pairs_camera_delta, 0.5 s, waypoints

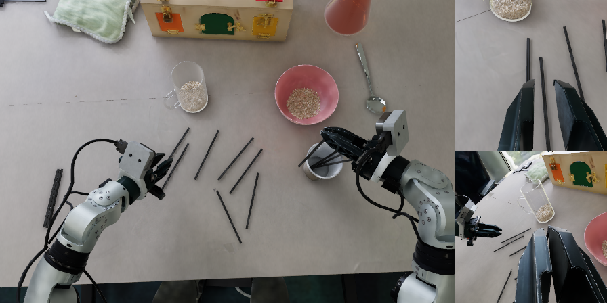R 167 -29 667, -79 -49 37, 61 -53 59, 2. L -127 16 821, 50 -48 72, 84 47 -27, 16. Camera 860, -1 -23 -97

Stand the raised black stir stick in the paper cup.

R: position x=+33 y=-2 z=+1 rotation rx=+5.9 ry=+4.9 rz=+2.8 grip=-2 | L: position x=-4 y=-6 z=+19 rotation rx=-0.7 ry=-3.9 rz=+0.2 grip=+1
